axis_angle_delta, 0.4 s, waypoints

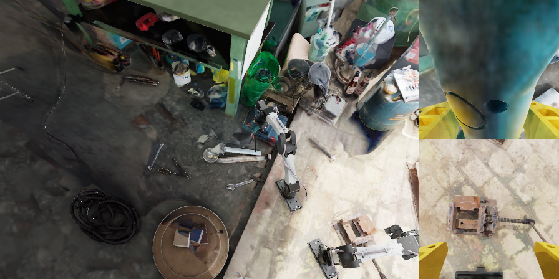R 271 -242 374, 44 0 -90, 3 -100 1, 94. L 26 706 135, 1 22 -98, 27 -94 -20, 58. Camera -633 -22 1775, 17 41 -90, 93 -38 0

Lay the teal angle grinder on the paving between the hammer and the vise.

right position: 0.0 0.0 0.0
left position: 0.0 0.5 1.3; rotation: 0.97 -0.03 -0.24 2.2; gripper: 1.9
